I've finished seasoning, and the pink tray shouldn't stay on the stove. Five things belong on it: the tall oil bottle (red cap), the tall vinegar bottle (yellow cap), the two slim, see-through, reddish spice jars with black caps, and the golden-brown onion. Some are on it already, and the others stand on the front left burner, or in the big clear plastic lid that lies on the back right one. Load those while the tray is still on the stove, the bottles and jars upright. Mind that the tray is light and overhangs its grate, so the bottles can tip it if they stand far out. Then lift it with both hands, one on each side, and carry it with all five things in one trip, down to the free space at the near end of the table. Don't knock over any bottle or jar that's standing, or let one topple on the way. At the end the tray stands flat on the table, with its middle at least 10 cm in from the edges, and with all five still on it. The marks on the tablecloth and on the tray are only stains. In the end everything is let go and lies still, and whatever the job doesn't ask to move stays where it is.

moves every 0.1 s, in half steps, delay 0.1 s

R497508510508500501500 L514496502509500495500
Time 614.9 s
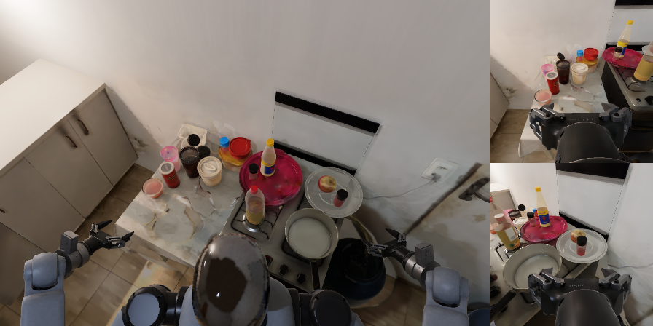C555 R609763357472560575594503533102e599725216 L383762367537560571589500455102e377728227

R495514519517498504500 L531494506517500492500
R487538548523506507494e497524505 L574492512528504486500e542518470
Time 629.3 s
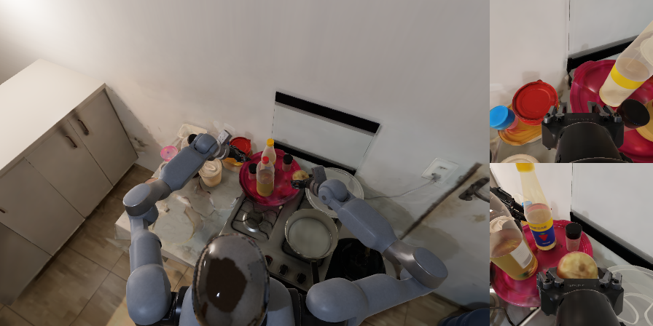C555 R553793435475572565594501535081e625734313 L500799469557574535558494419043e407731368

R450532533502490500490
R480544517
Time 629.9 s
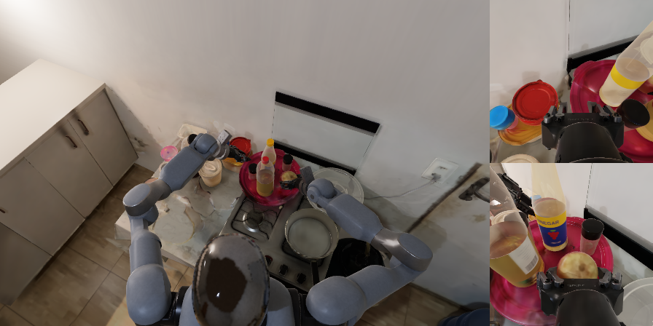C555 R544804441471571564592501540081e621735322 L500799469557574535558494419043e407731368

R498502500
hold
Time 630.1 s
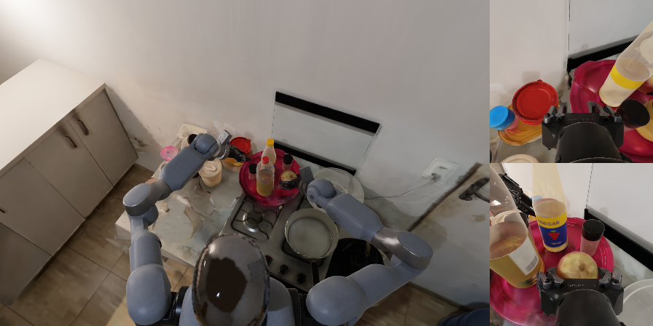C555 R544804441471571564592500540081e621734322 L500799469557574535558494419043e407731368

hold
R498500500500500502522
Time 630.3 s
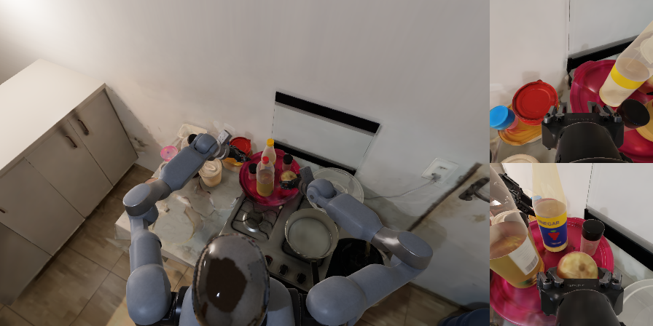C555 R544804441471571564592500540081e621734322 L500799469557574535558494419043e407731368

R498500500500500502522
R498500500500500500518
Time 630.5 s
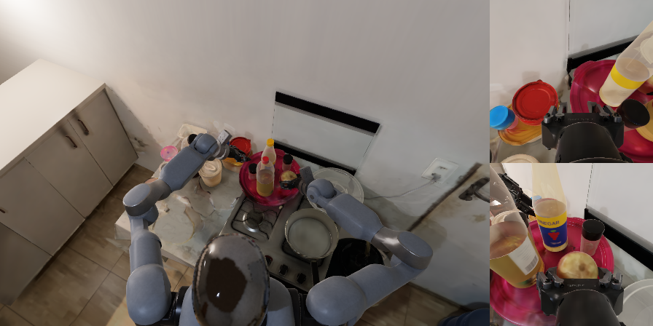C555 R544805441471571564591501540089e621734322 L500799469557574535558494419043e407731368

R496494503502500500507
R496494503
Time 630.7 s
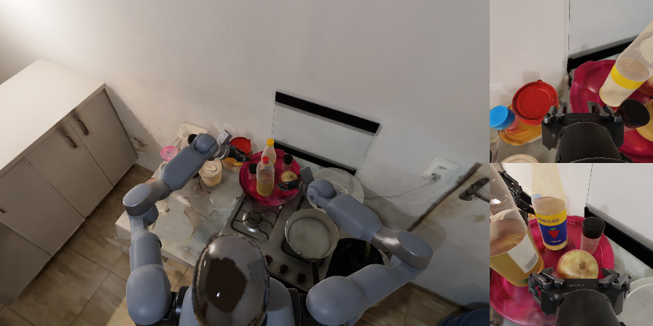C555 R544805441471571564592501540101e621734322 L500799469557574535558494419043e407731368

R496494503
R496496501
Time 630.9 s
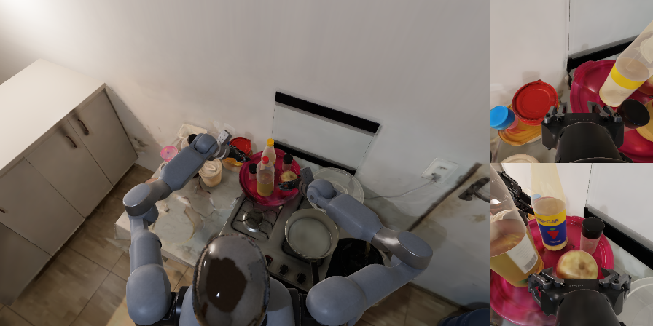C555 R545805441472571564592500540102e621734322 L500799469557574535558494419043e407731368

R504482487
R511468474
R522448457499498496500
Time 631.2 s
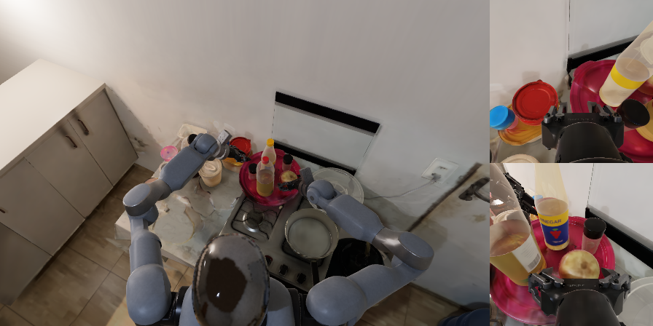C555 R544804439471571564591501541102e622733321 L500799469557574535558494419043e407731368

R527432446501494494500
R524442452500480484493e526442468
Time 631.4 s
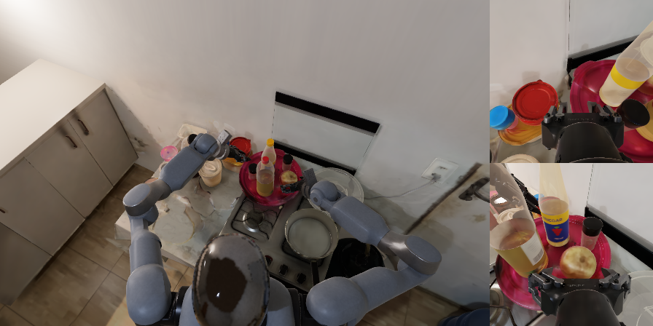C555 R547799433472572563591500542102e624729317 L500799469557574535558494419043e407731368

R519464461496470474493e516422496
R515488474498462470482
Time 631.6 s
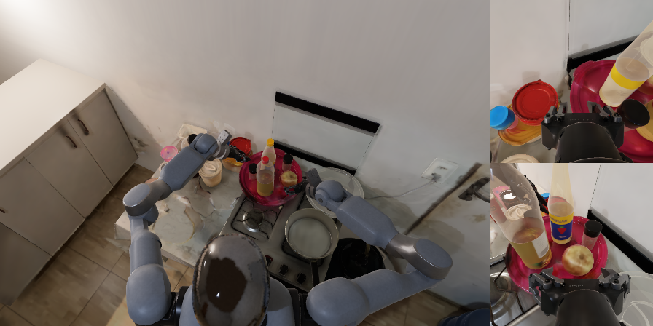C555 R548794430471574561588496547100e627725314 L500799469557574535558494419043e407731368

R513504480500454468486
R516512484504450473482
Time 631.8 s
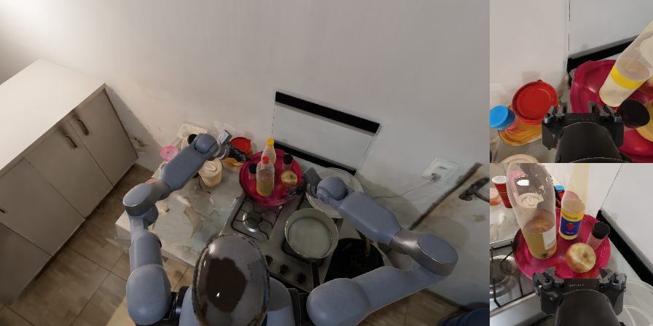C555 R549793426470578555576485563088e627716315 L500799469557574535558494419043e407731368

R512510486511446480489
R514512484514446488487
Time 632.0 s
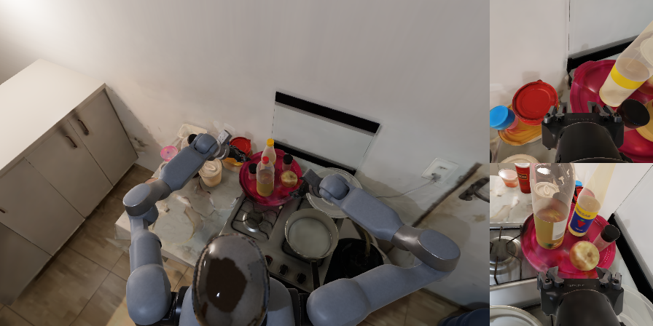C555 R549794424466579551559476577078e627712316 L500799469557574535558494419043e407731368

R516514486515446490492
R518514487515448492490
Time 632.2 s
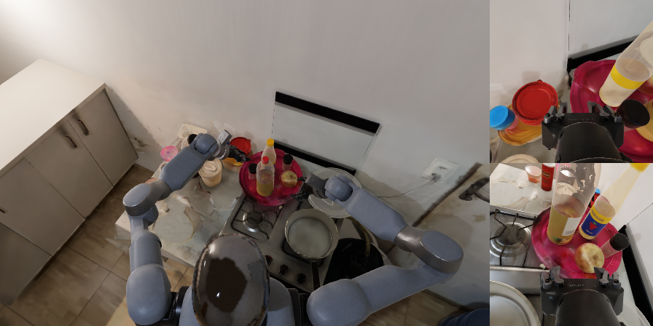C555 R549795422458578547540469586071e628711314 L500799469557574535558494419043e407731368

R516510488515448494493
R519512489516446496491
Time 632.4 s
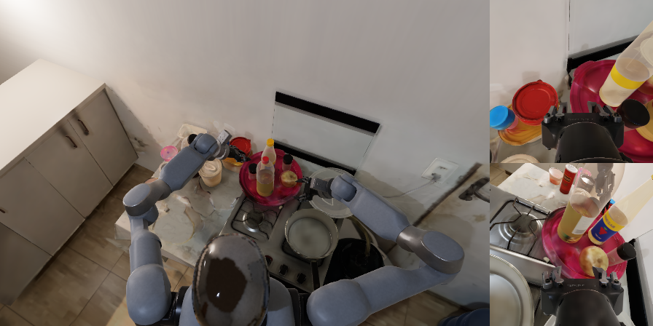C555 R549796420451576542520463591065e628710314 L500799469557574535558494419043e407731368

R517512492516446498494
R517514492516448498489e492522517
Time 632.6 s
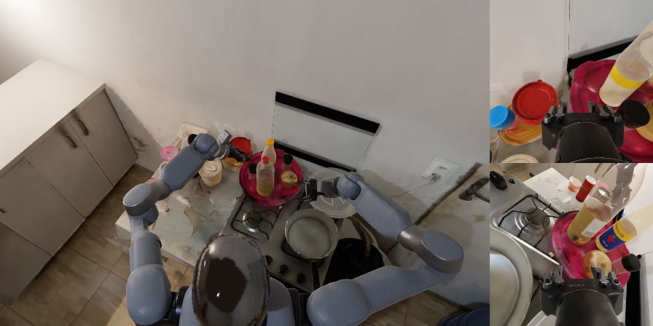C555 R550796418443574536501457590060e628711314 L500799469557574535558494419043e407731368

R514516488516446498492e491528521
R509508495516452500489
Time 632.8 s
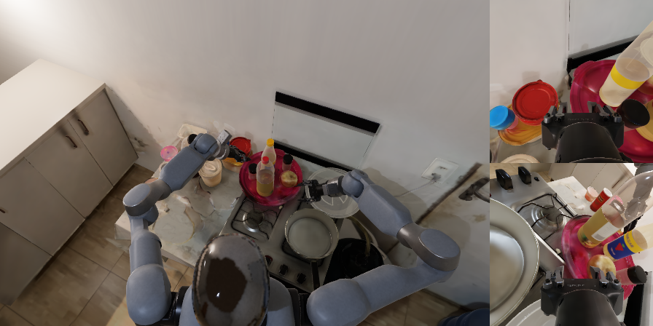C555 R551798416438573529486453587056e628712315 L500799469557574535558494419043e407731368

R508504499514458498493
R508504499510470499493
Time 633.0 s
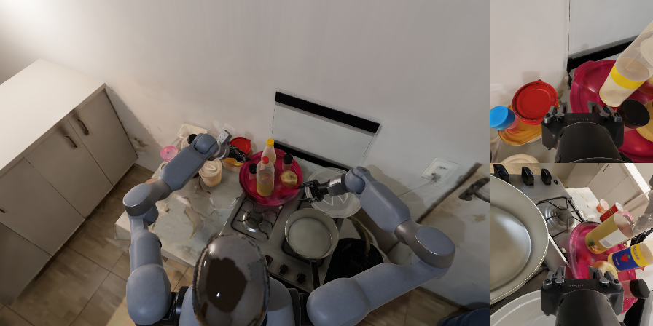C555 R551799415434572521469448580050e626714318 L500799469557574535558494419043e407731368

R507502505508482499500
R505500503504492499500
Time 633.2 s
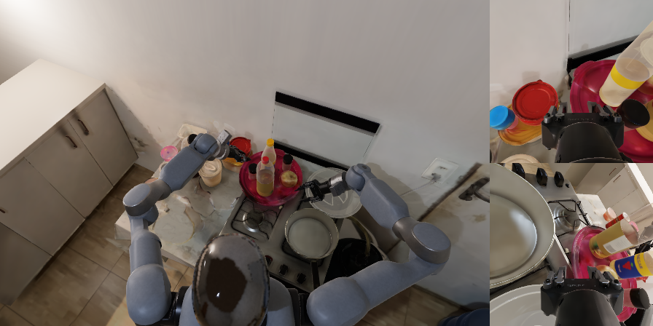C555 R552799414432572515459446573045e625715321 L500799469557574535558494419043e407731368

R499496506e498512500
R499496504e500512498
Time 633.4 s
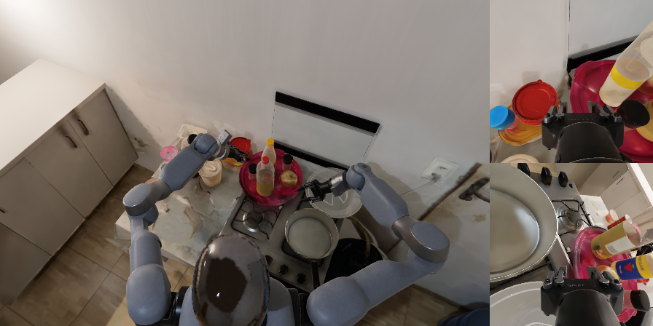C555 R552800414432572513456445571043e625715322 L500799469557574535558494419043e407731368

R499498504
R503498504
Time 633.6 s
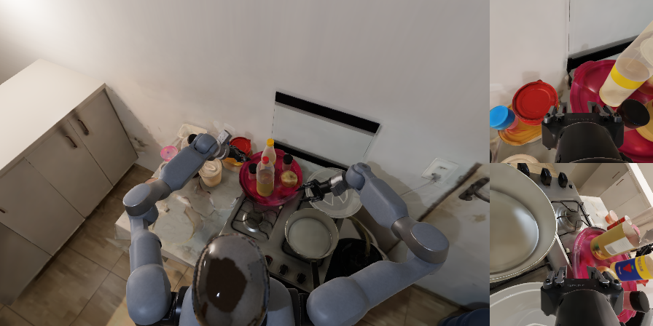C555 R552799414431571513456445571043e625716322 L500799469557574535558494419043e407731368

R501498504
R501498504
hold
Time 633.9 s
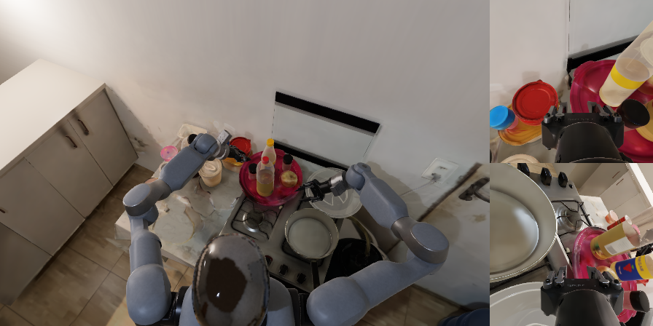C555 R552799414431572513456445571043e625716322 L500799469557574535558494419043e407731368

hold
hold
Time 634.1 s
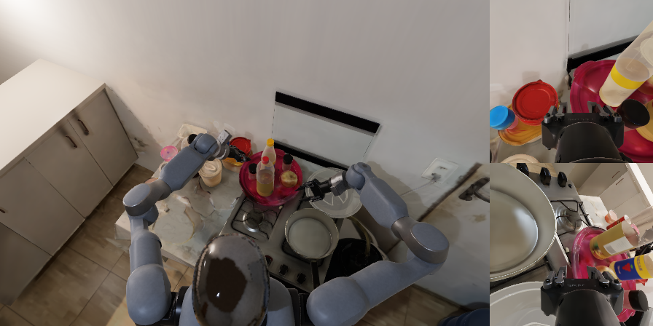C555 R552799414431571513456445571043e625716322 L500799469557574535558494419043e407731368

hold
R484516502 L513516508
R468530504 L525532519
R458538502 L531544518
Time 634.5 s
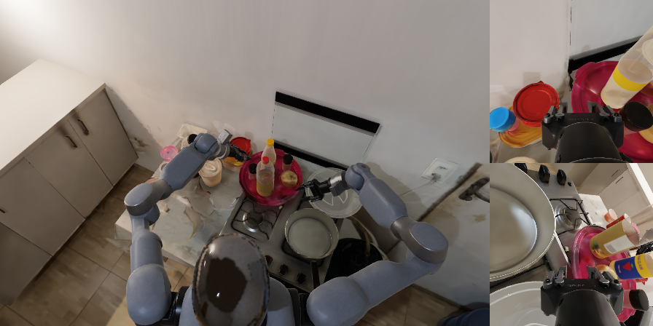C555 R551801415432571514457444571043e624717322 L501800470557574536558494419043e410731368

R458538502 L527550517
R465532499 L516540516e546494512
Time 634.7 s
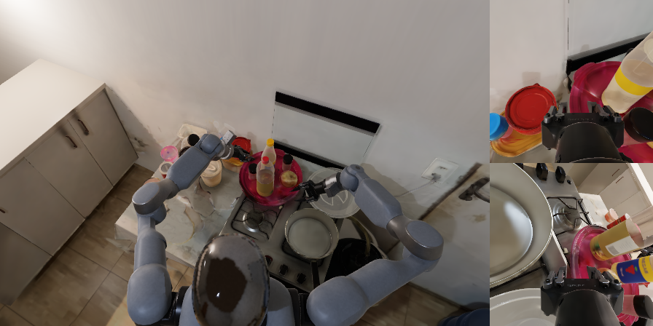C555 R547803416431571514457444571043e623718324 L504802472558574536558494419043e414732370

R475528497e491526509 L512532511e538490511
R490518497498498500460e496522503 L499516508501500504460
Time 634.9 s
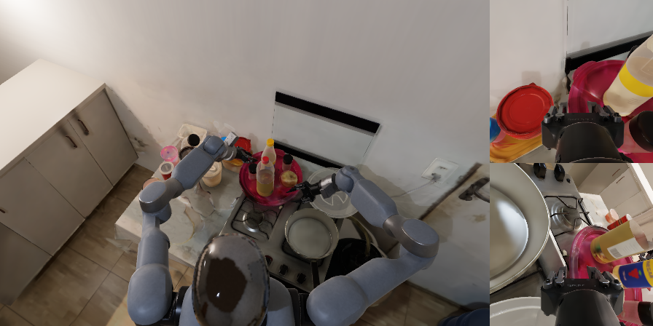C555 R543807416431571514456444571043e622720326 L507807473558574535558493419043e419732371

R494504499498500502460 L500506502498502502460
R498498502500500500469 L502502500498502500470
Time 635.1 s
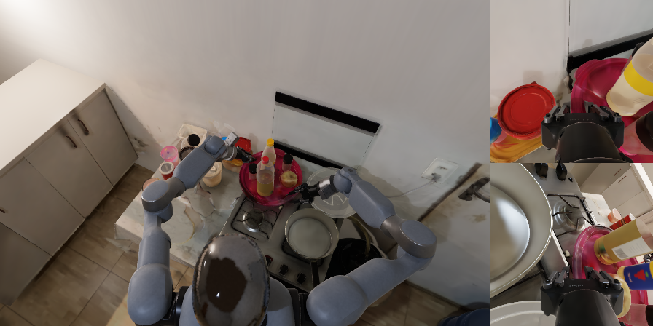C555 R543809416431572513456445571031e621722326 L507809474557574535558494419031e420732371

R498498500500500500481 L502502500500500500478
R498498500500500500481 L504502499500500500478
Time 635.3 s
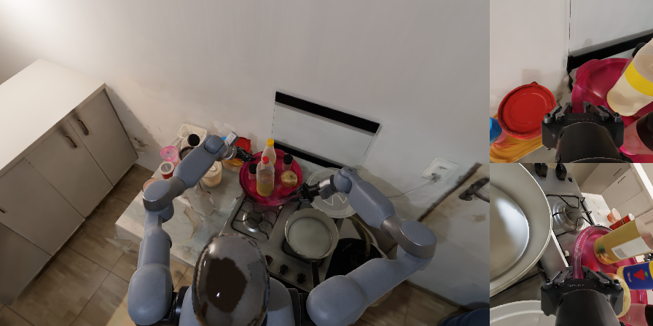C555 R543809416431571513456445571020e621722326 L507809474557575535558493419023e421731371

R498498500500500500481 L504500497500500500478
hold
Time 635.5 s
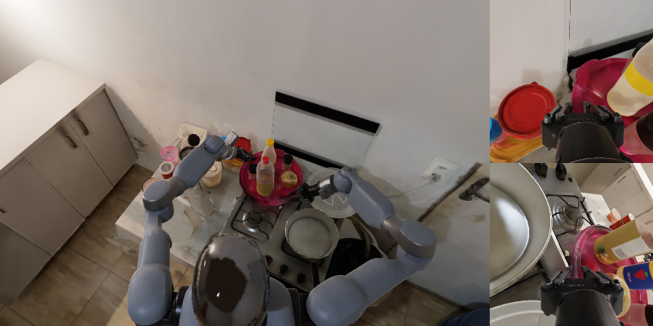C555 R543809416431571513456445571020e621722326 L507809474557575535558493419023e421731371

hold
hold
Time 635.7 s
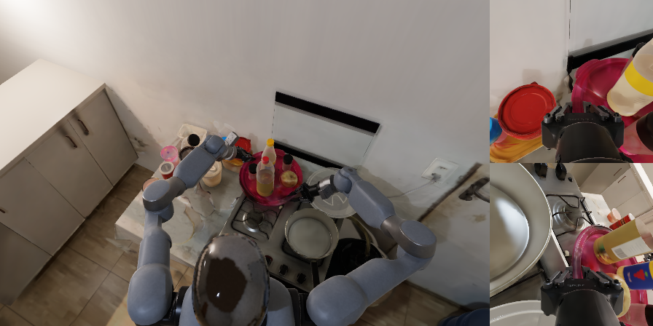C555 R543809416431572513456445571020e621722326 L507809474557575535558494419023e421731371

hold
R498490500 L502492498
R498482500 L502482500
R498470502504500501490 L502468500502502498490
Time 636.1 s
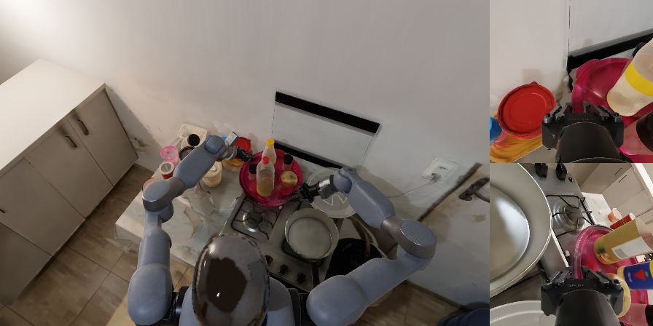C555 R543809415432572513456446572020e621722326 L507809474556575535558493419023e421731371

R499458504506500501490 L503452504506502497490
R497458506 L503454506
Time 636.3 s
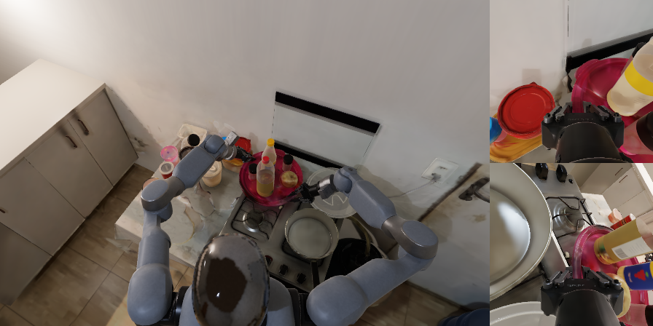C555 R543807415432572513455446571020e622721326 L507806473557575534558493419023e420730371

R497464508 L503462506e488470504
R497478506e503506494 L503476504e493476505
